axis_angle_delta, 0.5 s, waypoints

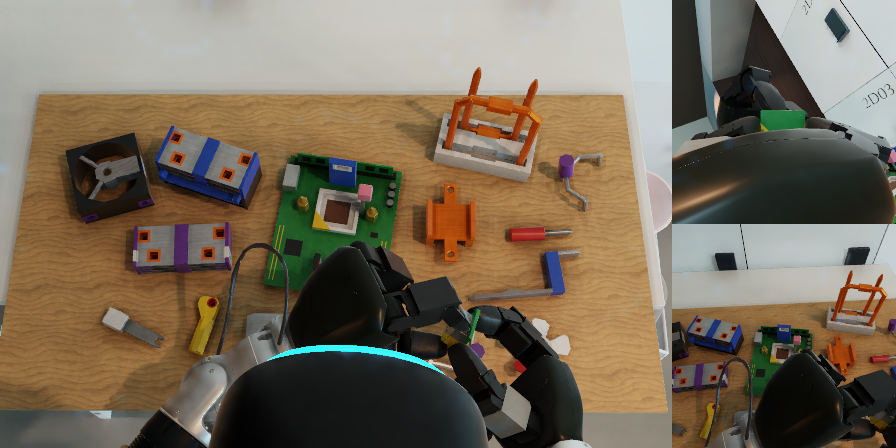R 197 -86 161, 50 71 50, 84 -26 -47, 35, tips -31 62 136, -30 104 127, -56 40 57. L 197 -71 168, 8 -87 -49, 33 -44 84, 25, tips 2 67 131, 4 99 134, 43 42 57. Camera 0 0 859, 38 4 -92, 9 -100 -1

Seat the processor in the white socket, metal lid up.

right position: -0.1 0.2 -0.1; rotation: 0.40 0.28 0.87 0.6; gripper: 5.5; thumb: -0.1 -0.8 0.1; index: -0.2 0.6 0.1
left position: -0.1 -0.2 0.1; rotation: -0.63 -0.12 -0.77 0.4; gripper: 0.0; index: 0.0 0.0 0.0
